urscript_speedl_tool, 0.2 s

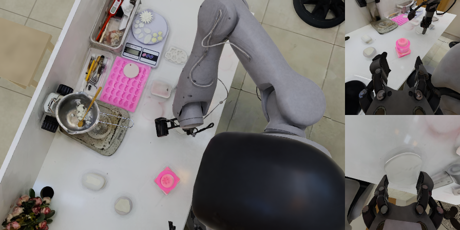R 57 1206 189, 1 100 0, -17 0 98, 80. L 30 1102 -156, -37 27 89, 92 0 39, 68. Camera 1235, 0 98 18, 100 0 0

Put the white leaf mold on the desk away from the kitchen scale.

speedl(in_tool([0.001, 0.002, 0.000, 0.00, 0.00, 0.00]), a=5) # right
rq_move(111) # right
speedl(in_tool([0.000, 0.000, 0.000, 0.00, 0.00, 0.00]), a=5) # left
rq_move(110) # left
